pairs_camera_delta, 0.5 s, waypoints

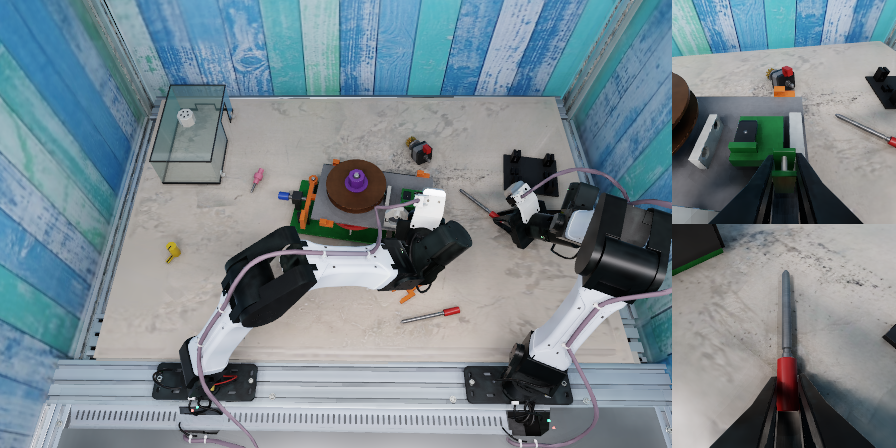R 384 -13 1077, -52 -18 84, 74 -59 33, 14. L 180 -28 963, 16 -61 78, 99 13 -10, 14. Camera 949, -2 -49 -87

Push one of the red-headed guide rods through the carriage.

R: grip=-14 | L: position x=+0 y=+0 z=+0 grip=-14
